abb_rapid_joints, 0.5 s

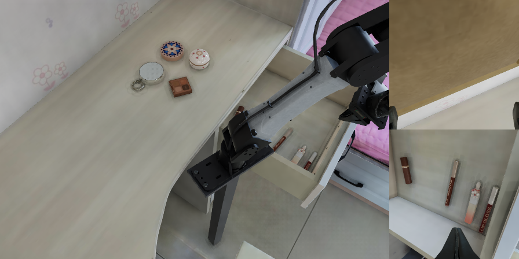R joints -112 128 90 -74 -22 -54, -65 -638 239, 47 18 -86, -76 -42 -50, 0. L joints -23 53 66 -48 -20 -12, 278 250 545, 85 0 -53, -1 -100 -1, 98. Camera -240 -36 946, 44 -30 -85, -56 -83 0
T_ROB_R: MoveAbsJ [-112.0,128.4,90.5,-73.6,-21.9,-54.4], vmax, fine, tool0;
T_ROB_R: g_MoveTo 0.0;
T_ROB_L: MoveAbsJ [-23.4,53.2,66.5,-47.6,-19.7,-12.1], vmax, fine, tool0;
T_ROB_L: g_MoveTo 98.2;

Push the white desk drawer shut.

T_ROB_R: MoveAbsJ [-123.3,154.5,115.5,-80.2,-33.2,-58.5], vmax, fine, tool0;
